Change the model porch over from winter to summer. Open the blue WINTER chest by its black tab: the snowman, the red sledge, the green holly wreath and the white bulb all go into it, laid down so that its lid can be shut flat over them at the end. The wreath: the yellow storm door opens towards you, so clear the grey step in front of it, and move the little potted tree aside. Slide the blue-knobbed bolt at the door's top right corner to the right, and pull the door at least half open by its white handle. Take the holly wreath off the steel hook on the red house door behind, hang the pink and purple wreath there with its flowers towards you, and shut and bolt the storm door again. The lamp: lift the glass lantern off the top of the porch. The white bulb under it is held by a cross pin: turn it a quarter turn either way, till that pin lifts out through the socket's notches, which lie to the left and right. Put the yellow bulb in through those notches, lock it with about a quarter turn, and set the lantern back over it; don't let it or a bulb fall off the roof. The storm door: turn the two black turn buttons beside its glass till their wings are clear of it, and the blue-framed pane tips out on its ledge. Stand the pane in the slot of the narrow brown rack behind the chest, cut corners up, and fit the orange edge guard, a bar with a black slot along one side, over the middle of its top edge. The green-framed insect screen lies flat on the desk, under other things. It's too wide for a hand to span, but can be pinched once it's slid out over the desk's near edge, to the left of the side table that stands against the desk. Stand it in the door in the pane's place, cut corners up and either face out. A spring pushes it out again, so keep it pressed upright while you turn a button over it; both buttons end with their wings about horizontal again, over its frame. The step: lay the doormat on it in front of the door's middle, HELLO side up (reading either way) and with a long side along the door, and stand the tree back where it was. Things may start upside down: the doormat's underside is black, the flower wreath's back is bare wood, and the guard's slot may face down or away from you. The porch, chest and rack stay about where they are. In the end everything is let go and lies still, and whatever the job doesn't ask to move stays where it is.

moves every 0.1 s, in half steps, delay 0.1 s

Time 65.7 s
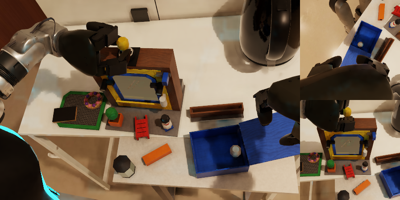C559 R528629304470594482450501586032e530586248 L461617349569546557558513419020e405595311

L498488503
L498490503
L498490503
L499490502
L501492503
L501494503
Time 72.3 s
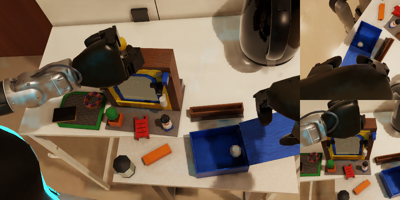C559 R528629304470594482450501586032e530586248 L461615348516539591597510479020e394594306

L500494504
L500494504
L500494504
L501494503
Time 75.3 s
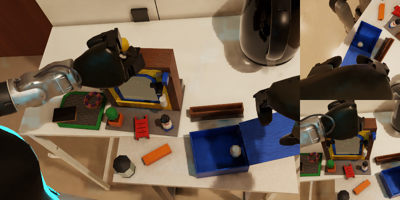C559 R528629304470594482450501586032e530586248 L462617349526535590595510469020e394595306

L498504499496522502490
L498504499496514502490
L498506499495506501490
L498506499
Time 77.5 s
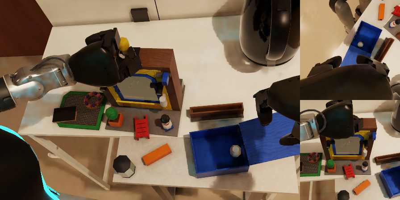C559 R528629304470594482450501586032e530586248 L462617349535536587591508460019e394595306

L498508499
L498506499
L498506499
L498506499
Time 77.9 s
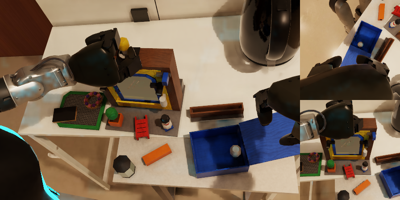C559 R528629304470594482450501586032e530586248 L462617349535535587591508460019e394595306

L498506499
L498506499
L498506499
L498506499
L498506499
L498488499
L498470499
L497464494492492493490
L496460491488484481490
L495460488485478473490
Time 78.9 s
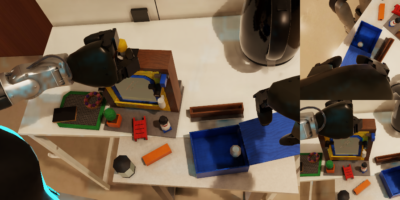C559 R528629304470594482450501586032e530586248 L460617348530542586593508463019e393594305

L496460486484474468490
L494464487480472466490
L494470487480472466490
L491472488480472466490
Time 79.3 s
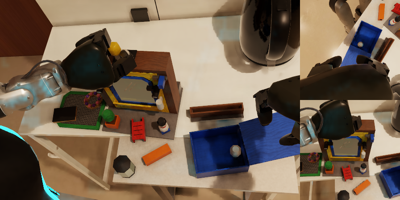C559 R528629304470594482450501586032e530586248 L458616345522550584597491480019e390595303

L488474489479470467490
L484480491478470469490
L482480494481468468490
L478478499481468468490
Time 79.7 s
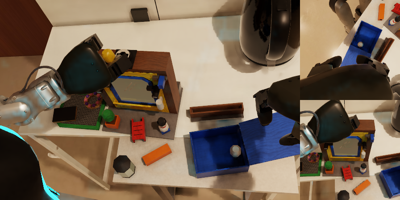C559 R528629304470594482450501586032e530586248 L455617342515561578597477500019e388597301

L476480498481468468490
L473484498480468470490
L470486499482468471490
L467490502481466473490
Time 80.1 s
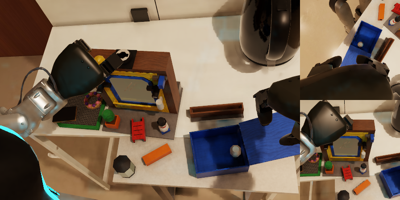C559 R528629304470594482450501586032e530586248 L450619340509572569592467522019e386600299

L464494502481466473490
L461496503481466473490
L459500504480466475490
L457502507482466476490
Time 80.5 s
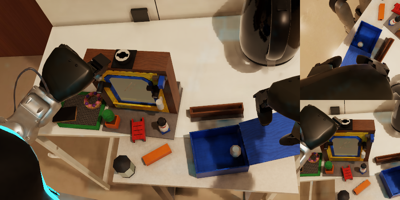C559 R528629304470594482450501586032e530586248 L443623339506582557581463545019e384602297

L454506508482466476490e488518481
L448510510482464476490e485520478
L447508511483464477490
L444508516483464477490
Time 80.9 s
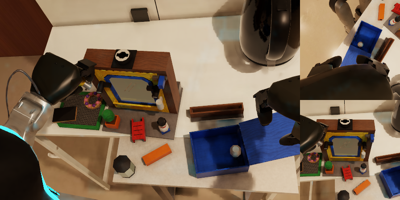C559 R528629304470594482450501586032e530586248 L434630339504590543566465567019e381605293

L441514519483466477490
L436522523485466478490
L435524525487466479490
L454510524495474485490
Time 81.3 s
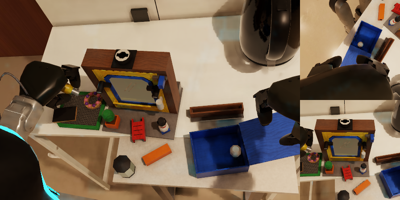C559 R528629304470594482450501586032e530586248 L423637340508595529548471583019e378607288

L453510526495476488490
L445518528494474487490
L443524527493474489490
L443524532494474490490
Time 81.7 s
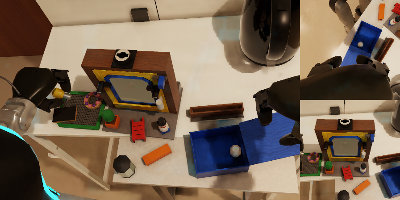C559 R528629304470594482450501586032e530586248 L414644342511597521535477591019e377608285

L442528533494476490490
L437536533493474489490
L456518528498482492490
L455520530499482495490
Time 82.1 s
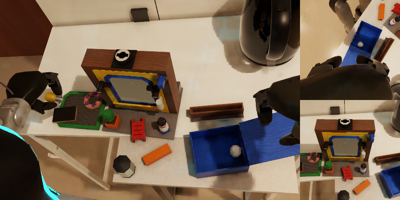C559 R528629304470594482450501586032e530586248 L406652345514598515523482596019e377611284

L449528533497482494490
L441538535495478493490
L439538539494478494490
L441538538496480495490
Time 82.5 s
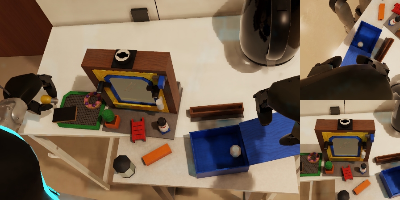C559 R528629304470594482450501586032e530586248 L398659349517598511514487598019e379614285

L450530531497484498490
L458526524498486499490
L465520524500488500490
L469518522500490500490
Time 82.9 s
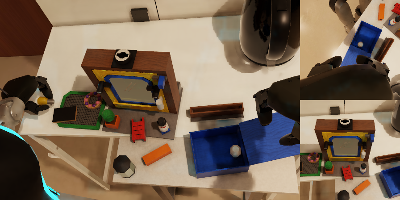C559 R528629304470594482450501586032e530586248 L391666353519598508507491599019e382617288

L476506518501492503490
L482506515501494503490
L488506514503496502490
L490508513503496502490
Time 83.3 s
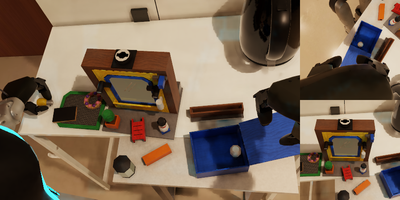C559 R528629304470594482450501586032e530586248 L389670354519598506505493600019e384619290

L490502513505496503490
L493502512505496503490
L493504512505496503490
L495506513505496503490
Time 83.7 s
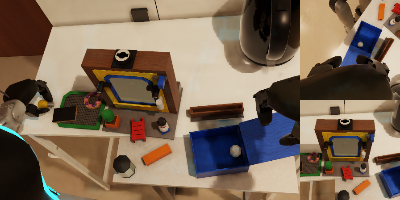C559 R528629304470594482450501586032e530586248 L388672354519598507505492600019e386620290

L496504511502496504490
L500504507
L502504504
L502504504
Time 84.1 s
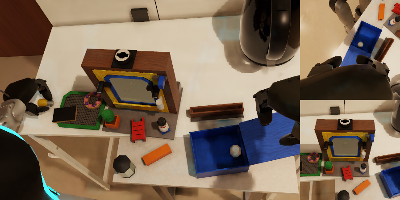C559 R528629304470594482450501586032e530586248 L388672355519598508506491599019e387621291

L504504505
L504504505
L502504504
L502504504
L504504505
L504504505
L502504504
L502504504
L504504505
L504504505
L502500504502496501517
L502498501502496501517
L499496502501496503522
L497496501499496502517
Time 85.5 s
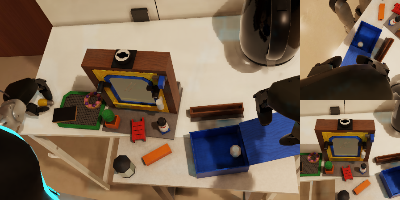C559 R528629304470594482450501586032e530586248 L388672355518598509505490599024e386621291

L497496501499496502515
L495498501499494502511
L495498501499494502509
L495498501500494500508
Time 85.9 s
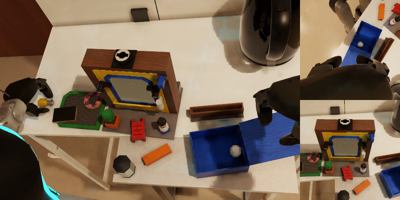C559 R528629304470594482450501586032e530586248 L388671355518598509506490599032e386620291

L495498501500496500507
L495500501500496500507
L495500501500496500506
L495500501500498500506
L499498502500498500506
